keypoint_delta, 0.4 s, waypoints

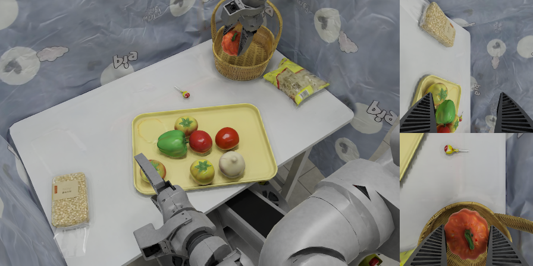R 117 764 968, -20 95 24, -50 -31 81, 83. L -120 721 410, -50 38 78, -21 -93 31, 119. Camera 906, 0 80 60, 100 0 0

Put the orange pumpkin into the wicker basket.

R507554516501499516490497495 L500500500501504499499496501
